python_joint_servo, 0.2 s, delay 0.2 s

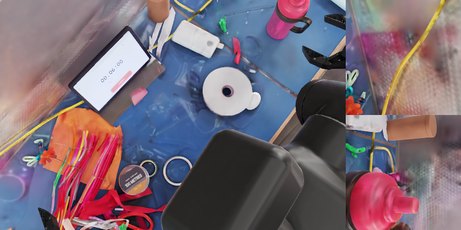R joints 52 -8 -42 -82 -33 -29 52, 110 -536 178, 93 2 -37, 2 -100 1, 103. L joints 28 7 23 -129 -1 37 -37, 386 320 197, 79 -24 -56, -28 -96 0, 103. Camera 146 16 1214, 10 -13 -99, -78 -62 0
right.servo_j([0.906, -0.142, -0.737, -1.431, -0.573, -0.502, 0.913])
right.gripper.move(0.103)
left.servo_j([0.495, 0.130, 0.402, -2.251, -0.014, 0.638, -0.639])
left.gripper.move(0.103)

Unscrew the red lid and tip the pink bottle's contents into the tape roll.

right.servo_j([0.819, -0.237, -0.666, -1.206, -0.637, -0.620, 0.926])
right.gripper.move(0.094)
